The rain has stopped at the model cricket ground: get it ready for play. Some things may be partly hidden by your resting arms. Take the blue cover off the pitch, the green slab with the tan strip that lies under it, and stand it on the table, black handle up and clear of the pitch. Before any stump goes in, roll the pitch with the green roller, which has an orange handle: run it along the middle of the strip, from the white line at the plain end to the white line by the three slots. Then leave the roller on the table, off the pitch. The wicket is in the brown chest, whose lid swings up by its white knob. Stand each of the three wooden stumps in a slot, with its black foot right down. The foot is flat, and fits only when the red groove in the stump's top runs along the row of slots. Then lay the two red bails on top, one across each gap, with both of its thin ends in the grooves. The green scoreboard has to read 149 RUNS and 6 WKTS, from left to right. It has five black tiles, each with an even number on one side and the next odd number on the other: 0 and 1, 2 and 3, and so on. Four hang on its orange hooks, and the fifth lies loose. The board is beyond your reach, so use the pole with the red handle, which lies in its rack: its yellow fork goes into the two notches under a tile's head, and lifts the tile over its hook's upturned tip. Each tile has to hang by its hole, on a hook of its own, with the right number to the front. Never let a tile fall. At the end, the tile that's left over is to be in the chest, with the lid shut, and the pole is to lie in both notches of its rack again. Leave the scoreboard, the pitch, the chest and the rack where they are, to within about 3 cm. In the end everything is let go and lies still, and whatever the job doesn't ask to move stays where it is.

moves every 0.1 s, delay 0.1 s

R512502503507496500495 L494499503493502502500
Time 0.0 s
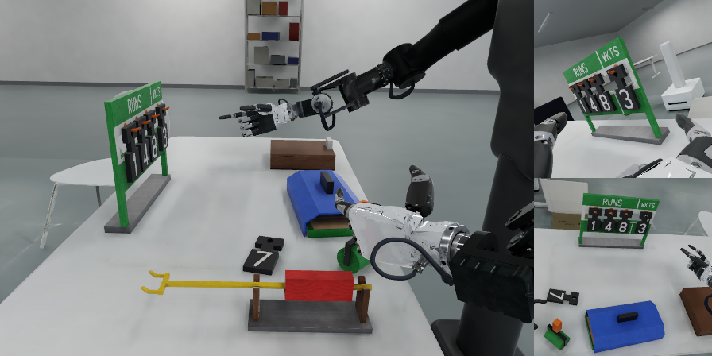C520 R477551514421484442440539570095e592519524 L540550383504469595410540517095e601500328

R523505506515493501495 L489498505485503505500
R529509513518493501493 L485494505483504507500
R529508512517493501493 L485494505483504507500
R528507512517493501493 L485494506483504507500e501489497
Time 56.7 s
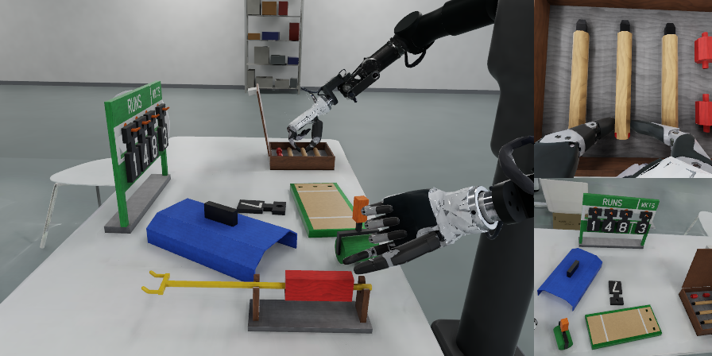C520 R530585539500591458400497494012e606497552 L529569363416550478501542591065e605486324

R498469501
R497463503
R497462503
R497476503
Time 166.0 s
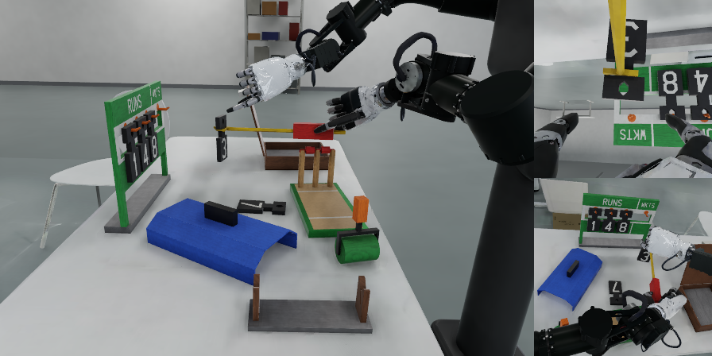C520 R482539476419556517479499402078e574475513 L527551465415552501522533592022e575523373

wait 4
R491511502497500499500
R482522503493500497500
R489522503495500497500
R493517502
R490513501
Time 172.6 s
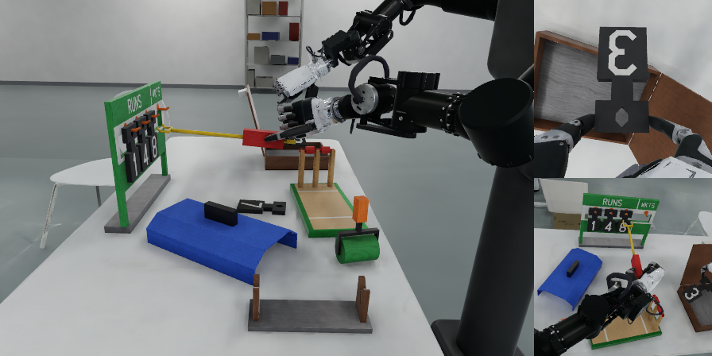C520 R520558524489599495406488469046e599471549 L500554458411545491503527596022e577526378

R513519531492513490500
R512518530491513491500
R511522527491511492500
R510526522492509493500
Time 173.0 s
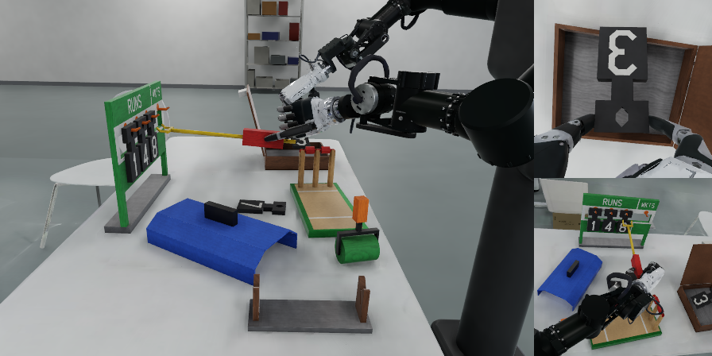C520 R524564534498599484401496485046e600475551 L500554458411545491503527596022e577526378

R507530512493505495500
R504531503494501498500
R503526500497500499500
R503519501
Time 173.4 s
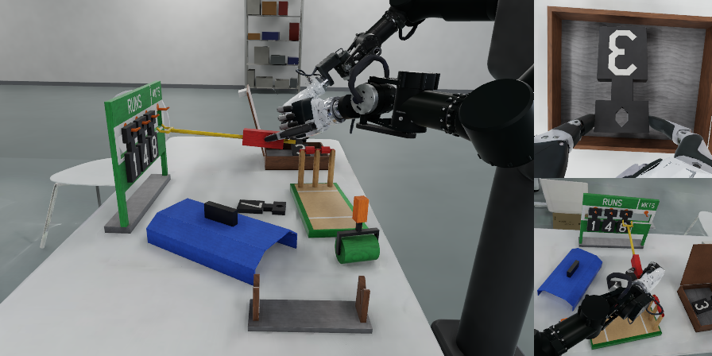C520 R525575537501597476400499490046e598482550 L500554458411545491503527596022e577526378

R500514501
R501514501
R502514500
R502514500
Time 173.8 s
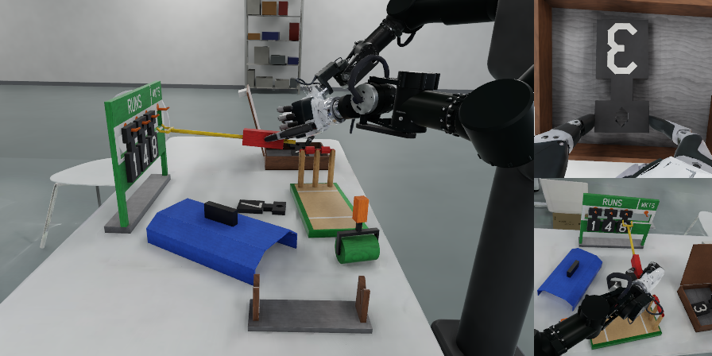C520 R525581538501597476400498490046e597486549 L500554458411545491503527596022e577526378

R502509500500500499529
R502505499500500499529
R501501500500500499514
R500501500500500499505
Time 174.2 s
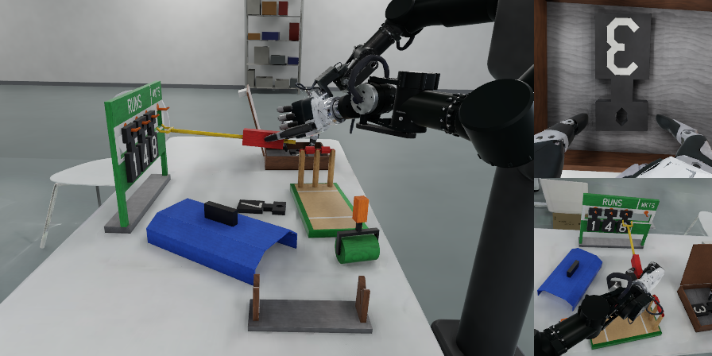C520 R525583538502597476400499490063e596488548 L500554458411545491503527596022e577526378

R500500500
hold
hold
R499484501
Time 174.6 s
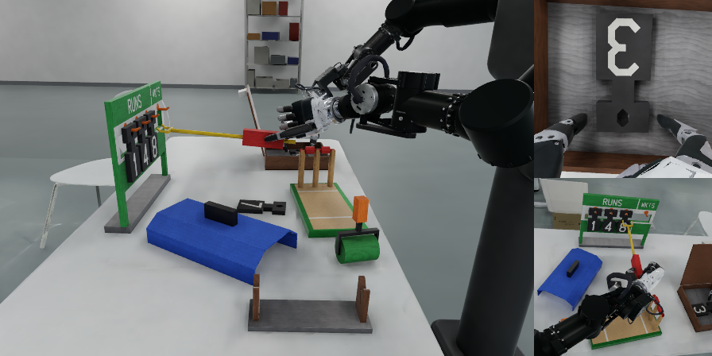C520 R525583538502597476400500490063e596486548 L500554458411545491503527596022e577526378

R498470500
R496462502
R498475502
R492477501502499502500
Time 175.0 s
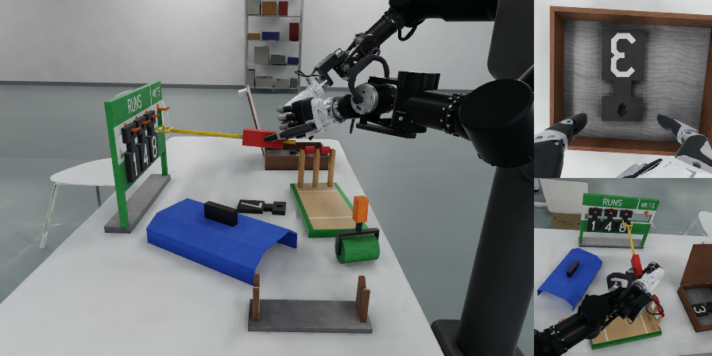C520 R524570538502597476401500490063e598479550 L500554458411545491503527596022e577526378

R487473498502498502500
R482466497502499502500
R489477498
R488477497502499502500
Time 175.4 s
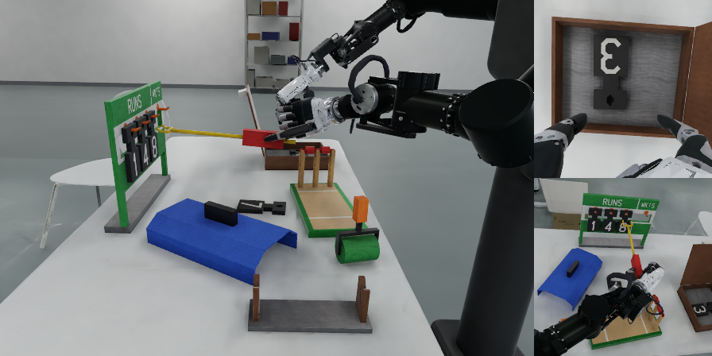C520 R520561537501598478401498488063e599474550 L500554458411545491503527596022e577526378

R486473497502499502500
R482466495502498503500
R488478498
R487478498502499501500
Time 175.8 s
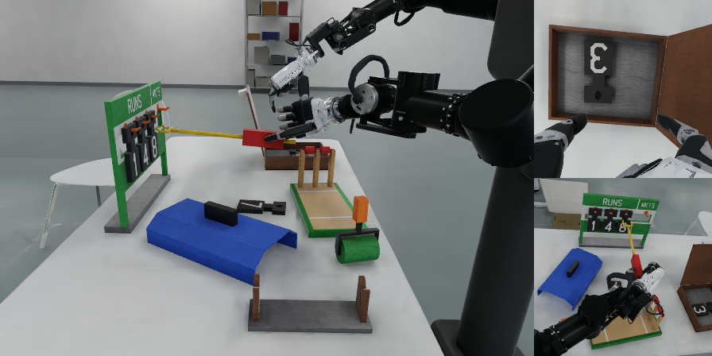C520 R514550535499598481401496487063e598470549 L500554458411545491503527596022e577526378

R485473496502499501500
R480466494502498503500
R488479496
R484481495502499502513
